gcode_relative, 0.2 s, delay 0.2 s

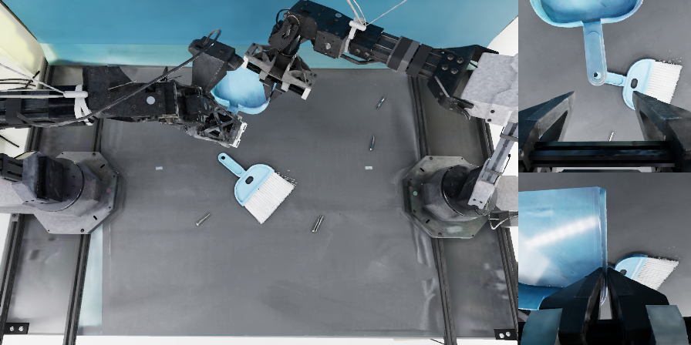R 202 -14 153, -20 19 -96, -44 -90 -9, 2. L 101 96 222, 27 -20 -94, -44 -89 7, 56. Camera -159 14 815, 26 -1 -96, 1 -100 1

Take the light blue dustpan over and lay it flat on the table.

T1 G91 G1 X-0.3 Y-0.1 Z0.3 A0.0 B0.0 C0.0 S0.0
T2 G91 G1 X1.2 Y0.7 Z-0.3 A0.7 B0.1 C1.1 S55.8
